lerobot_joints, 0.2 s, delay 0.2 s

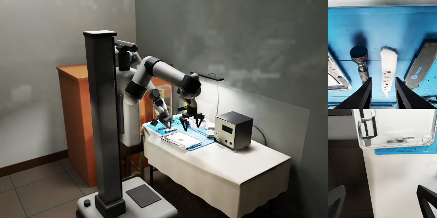R joints -54 73 -74 -141 -7 59 -58, 309 -182 145, 1 -1 -100, 100 0 1, 89. L joints -76 35 -114 -98 -54 1 -35, 368 128 28, 33 0 -94, 0 100 0, 29. Camera -731 -1366 832, 54 77 -34, 81 -58 0
{"right_j1.pos": -53.8, "right_j2.pos": 72.7, "right_j3.pos": -74.1, "right_j4.pos": -140.8, "right_j5.pos": -7.1, "right_j6.pos": 58.8, "right_j7.pos": -57.8, "right_grip.pos": 99, "left_j1.pos": -76.0, "left_j2.pos": 35.5, "left_j3.pos": -113.9, "left_j4.pos": -97.5, "left_j5.pos": -54.1, "left_j6.pos": 1.2, "left_j7.pos": -34.7, "left_grip.pos": 32}

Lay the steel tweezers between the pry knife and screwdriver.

{"right_j1.pos": -53.8, "right_j2.pos": 72.7, "right_j3.pos": -74.1, "right_j4.pos": -140.8, "right_j5.pos": -7.1, "right_j6.pos": 58.8, "right_j7.pos": -57.8, "right_grip.pos": 99, "left_j1.pos": -88.0, "left_j2.pos": 41.4, "left_j3.pos": -111.1, "left_j4.pos": -102.7, "left_j5.pos": -43.6, "left_j6.pos": -14.7, "left_j7.pos": -36.5, "left_grip.pos": 77}
